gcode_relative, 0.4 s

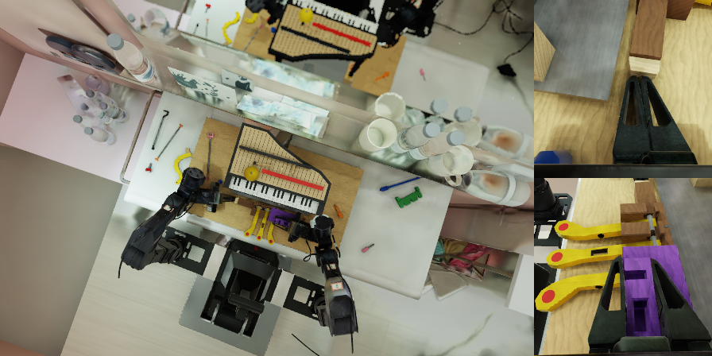R 267 -19 118, -4 94 -35, 100 5 0, 18. L 279 163 84, 21 -84 -50, -97 -24 -1, 0. Camera 329 46 1296, 6 2 -100, 36 -93 0

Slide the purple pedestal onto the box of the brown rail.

T1 G91 G1 X0.6 Y-3.8 Z-0.9 A-0.2 B0.8 C-0.6 S4.8
T2 G91 G1 X1.3 Y1.3 Z0.0 A0.2 B-0.2 C0.3 S0.0
